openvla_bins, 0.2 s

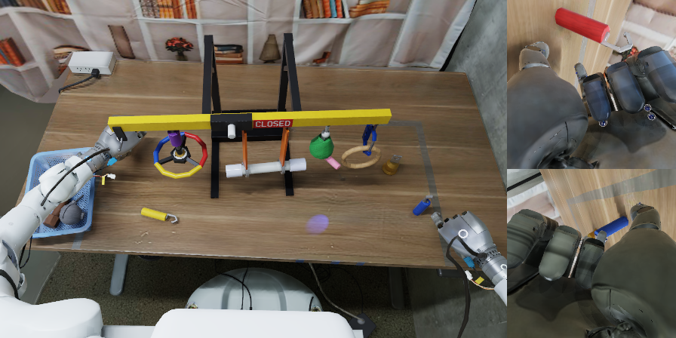R 511 153 987, 35 -11 93, 40 91 -5, 45, tips -60 -133 237, -57 -187 236, -27 -142 137, -6 -144 132, 16 -145 128. L -376 -88 1168, -17 -13 98, 51 -86 -2, 44, tips -52 143 228, -51 198 229, -21 153 128, -1 156 123, 20 157 118. Camera 1015, 0 -50 -87

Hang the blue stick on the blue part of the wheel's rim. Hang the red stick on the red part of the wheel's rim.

120 123 134 129 145 103 127 128 128 128 128 128 128 128 128 128 128 128 128 128 128 128 126 124 125 126 117 155 115 128 128 128 128 128 128 128 128 128 128 128 128 128 128 128
